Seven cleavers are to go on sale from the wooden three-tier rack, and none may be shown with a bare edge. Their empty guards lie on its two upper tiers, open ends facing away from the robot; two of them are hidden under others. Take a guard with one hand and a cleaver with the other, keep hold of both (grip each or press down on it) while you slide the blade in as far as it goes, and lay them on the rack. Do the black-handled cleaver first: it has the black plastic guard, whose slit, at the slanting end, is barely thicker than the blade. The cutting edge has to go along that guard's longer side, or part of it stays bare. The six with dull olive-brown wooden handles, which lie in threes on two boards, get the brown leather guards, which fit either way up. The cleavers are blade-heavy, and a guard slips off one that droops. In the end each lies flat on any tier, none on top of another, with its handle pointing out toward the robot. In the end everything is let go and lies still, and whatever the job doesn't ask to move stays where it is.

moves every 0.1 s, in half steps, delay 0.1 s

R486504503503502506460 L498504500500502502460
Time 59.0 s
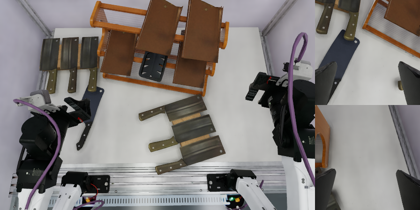C572 R594645317521547585597498477095 L432659309498535594592463515093

R472508505507502511460 L498506498500502504460
R451516509512504521460 L496510498503506510469
R435518512517508527473 L492512499503506514500
R425508517523512532478 L490512499506508516500
R424500520530516535489 L488504501510510517500
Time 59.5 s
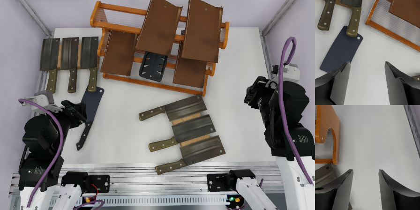C572 R584651318514549586598508480031 L431664309499539592593467515053

R444492520527518531500 L490494503512510515500
R444494520527520533500 L492492505514510515500
R442492520527520533500 L497494506514512515500
R428498521530520535500 L494498505514512515500
R424504520528518537500 L492498505512512517500
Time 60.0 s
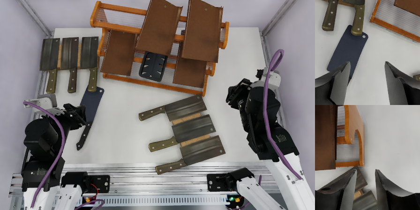C572 R570655319509544589594525478031 L430667308500538593596473511053

R426502521528522537500 L492496505514512519500
R428504523528522539500 L495496507514514519500
R424504522528522539500 L494500505514514519500
R426506519528522541500 L492500505514514519500
R429502517526522542500 L494498505514514519500
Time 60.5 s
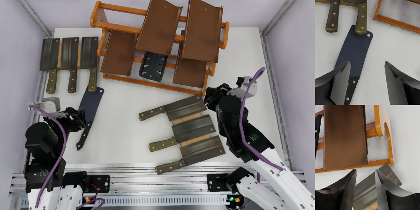C572 R553661321504536593587545479031 L428671307502536593598481505053

R429500515526522542500 L494500505514514521500
R429500513528524543500 L494500505514516521500
R437498510526522542500 L494500505514514521500
R435502508526522542500 L494502505512514521500
R434500506527524546500 L496502504514516521500
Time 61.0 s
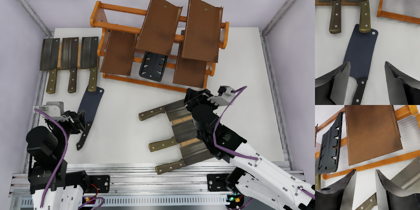C572 R535667322503526596573565480031 L426675307505534594600492498053

R442496506526522542500 L497500506512514519500
R440502502524522544500 L492504505512514521500
R440500502527522546500 L494506505512516523500
R452496501524520540500 L496504504512514519500
R445502497524520544500 L496506502512516521500
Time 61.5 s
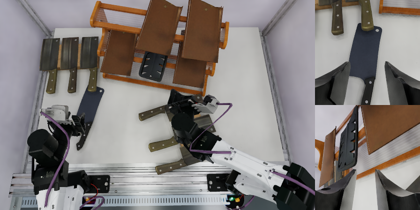C572 R519671321504516599556581484031 L425680306507533594600502492053

R445500497525522548500 L496508504512518521500
R460494498520520540500 L496502504512514517500
R455496496520518544500 L496508504510514517500
R452482499523520550500 L500508504510516519500
R442482502526520558500 L498518502508518519500
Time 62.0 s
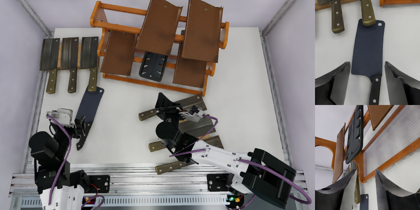C572 R510676320508509599541591488031 L424684305510533594599509486053

R434490502526518558500 L496524500506518520500
R448488507524518556500 L496526502504518518500
R457480512521520554500 L498528504502516516500
R470476519519518548500 L502534504497516510500
R476478524516514541500 L502536502495514507500
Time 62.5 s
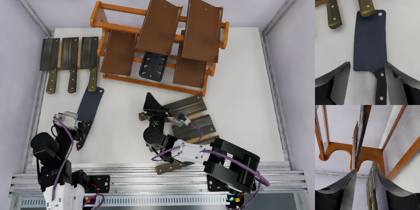C572 R497680322514500599512599499031 L423693304515537592596517478053

R488484519511510529500 L500520502499510506500
R500486524508508517500 L502516504496508502500
R507486527505506512500 L504512504498508500500
R509488531503506508500 L504514504496506498500
R505494532 L504514504496506498500
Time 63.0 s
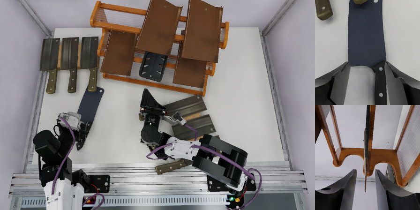C572 R495678325517497598500600503031 L423699304517543589595515474053

R501496526 L502508504498504498500
R496500522 L502506504498504498500
R494504523 L502506504
R494506525 L502506504498504498500
R492506521497498494500 L502502504
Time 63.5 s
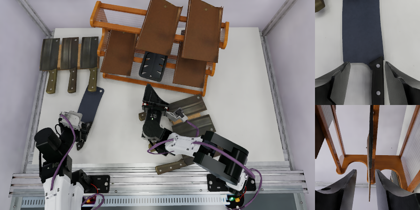C572 R497677329520496598497600504031 L423703303518548586596512473053

R489506515497498494500 L503498506
R489506509497498494500 L501492506504504500500
R489506507 L501490506506504501500
R489508507497498494500 L501488506506504501500
R491508507 L501488508506504501500
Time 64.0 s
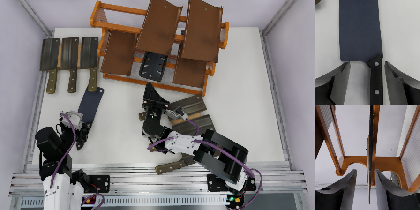C572 R497677331520496598497600504031 L423705303519550585596510473053

R491506507 L503490506506504501500
R491506507 L503490506506504499500
R491506507 L501488508506504501500
R491506507 L501490506504504500500
R491506507 L503490506506504499500
R491506507 L501488508506504501500
R492504505 L503488508506504501500
R496504504 L503490506506504501500
L501488508506504501500
L501488508506504501500
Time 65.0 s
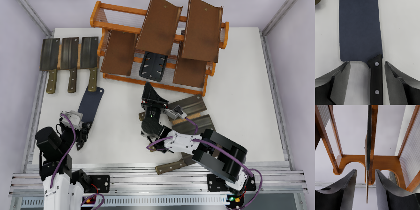C572 R496678331519497598499600503031 L423704303519550585596510473053

L503490506504504500500
L501488508506504501500
R505500526 L504506504498504498500
R509502551 L506528497487504493500
R513502567 L508540495483504492500
R511504569 L509546491479504490500
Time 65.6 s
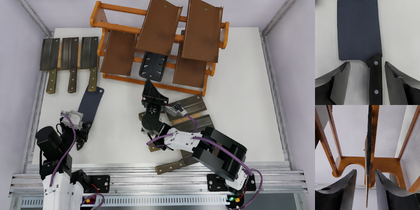C572 R497678336520497598499600503031 L424707302519553582596508472053

R503506550 L509532493485504493500
R495504535500494502500 L508522495489504495500
R494502521500494502494 L506512499496504496494
R495500513500496502494 L506512497496504496494
R495498507502496504471 L504504502500504498487
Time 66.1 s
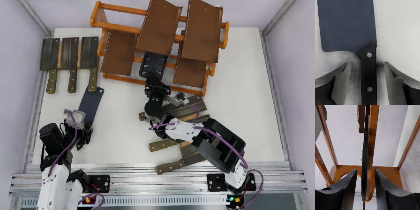C572 R499679345520497598501600502027 L425715300523563574596499472050

R496496502502498504474 L504498504502504498490
R498498502502498504484 L504498502502504498493
R500500500500500502494 L504498502
R500500500500500502494 L502498502
R500500500500500502494
L502498502502504500461
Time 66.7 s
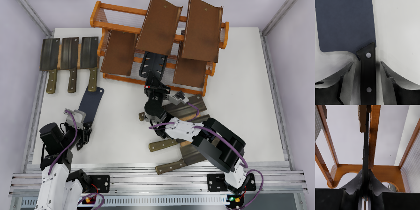C572 R499678346519497598500600503007 L425716300523563574596498472039

L504498502502504500461
L502498502500502500474
L502500502500502500479
L502500502500502500479
L500498502500502500479
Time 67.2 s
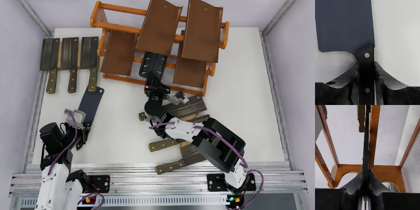C572 R499678346519497598499600503007 L425716300524563574596498471022

R500492498
R500482496504500500494
R497468488 L501490508504502502490
R496454478506500497494 L499482512510504503490
R490440459506500499494 L496462522519508506490
R488426441 L493440531529514509490
R486418421506498499494 L495432533533524511490
R493416412504496500494 L497426534535532513490
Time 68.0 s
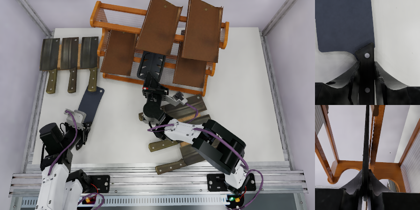C572 R495675341516496599502600504007 L424715300524562575595501469022

R508430413501494494494 L501432532531538511490
R516444418499492490494 L507434529529542509490
R516456418498488484494 L508442523525544508490
R514464418498484480494 L512450517521544506490
R514468418500482478494 L515454513520546504490
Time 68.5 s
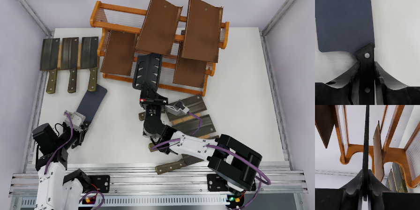C572 R494667327507496600508600503007 L424713299534560572589505454022

R512470420500478476494 L517456510518544502490
R512472422499474474494 L519460508518544500490
R511474425499470474494 L519460506518542498490
R511476427501468472494 L517448508520534498490
R511480429501466470494 L513436511522524496490
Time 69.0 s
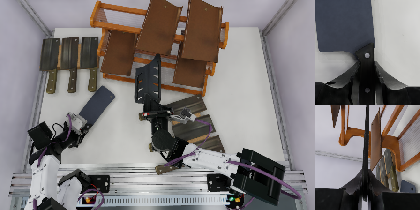C572 R496663315494498600521598503007 L425713297545562565579505440022

R511484433503466468494 L514418515526518495490
R514484434505466467494 L512404515527514493490
R516480440507466467494 L514386515527512491490
R517478446509464465494 L515374511527510489490
R520472456511464465494 L500388500525506493490
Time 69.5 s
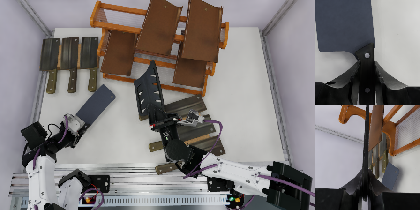C572 R500660305475500597536593509007 L425705297547560565576509436022

R522470462513464465494 L485404487526504497490
R528468473515466464494 L466422477529502505490
R532468483516468462494 L457430474533502513490
R535466493518468462494 L462418486544506520490
R536460496520468462494 L469404495553512525490
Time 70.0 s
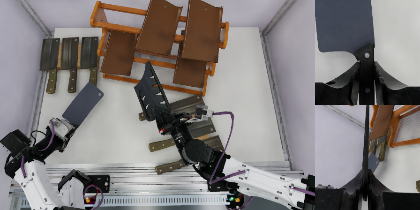C572 R505653301457501590550584523007 L416696292539557572580519442022

R534448501523466464494 L483384512561518526490
R532432503525464465494 L490370525565522528490
R533418505529464469494 L504360540569526525490
R534414503531462469494 L515356547569530523490
R536416502535460466494 L521352554568532521490
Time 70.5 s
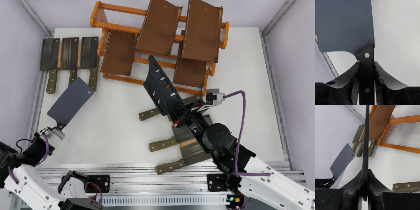C572 R515645306444505582563567539007 L409682293534545582569548445022

R536416500537458466494 L526350560566536522490
R536414500539458466494 L533350565564538522490
R536414496541456466494 L539348571565542524490
R536414496541456468494 L541348572562542522490
R536418500541456468494 L541348572560542522490
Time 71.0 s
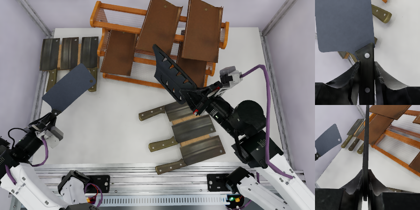C572 R525633312432507573566548557007 L411667302542532585552569449022

R532430501537458470494 L543350570558540520490
R530436499535460472494 L543354568554540521490
R517448492532464479494 L537376553546534516490
R519448492532466481494 L537380551544532516490
R522446496532468481494 L541382550544530516490
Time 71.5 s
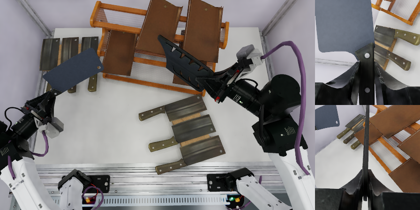C572 R534623317421509560560528575007 L416651316555517582532586460022

R522448498530472483494 L542390544542530516490
R526446501531476485494 L547384548544530518490
R526450497531474485494 L545382548546528518490
R522454498527476487494 L544390542542526518490
R526454501529476487494 L546390544544526518490
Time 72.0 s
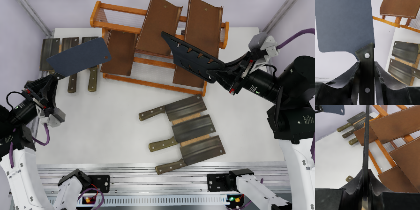C572 R541616320416510553554516583007 L422641325564509576522593470022

R524458500529474487494 L546388544548524517490
R518464496527476487494 L542398536544522516490
R520462498527476489494 L548398538546524516490
R518464494527476489494 L552392537550524517490
R513468493523480492494 L545400528544520516490
